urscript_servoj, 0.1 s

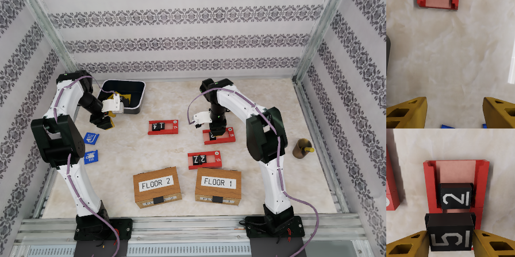R joints 26 124 107 -72 0 -69, 377 -120 76, 0 0 -100, 100 10 0, 34. L joints 9 118 107 -79 21 94, 399 310 128, 5 -34 -94, -99 -10 -2, 46. Camera -167 -41 893, 56 2 -83, -1 -100 -3
servoj([0.4585, 2.1722, 1.8635, -1.2648, -0.0063, -1.2061]) # right
rq_move(163) # right
servoj([0.1487, 2.0579, 1.8621, -1.3749, 0.3637, 1.6393]) # left
rq_move(130) # left

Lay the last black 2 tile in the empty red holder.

servoj([0.4658, 2.1901, 1.8584, -1.2458, 0.0121, -1.2009]) # right
rq_move(182) # right
servoj([0.1587, 2.1012, 1.9436, -1.4518, 0.3932, 1.6600]) # left
rq_move(129) # left
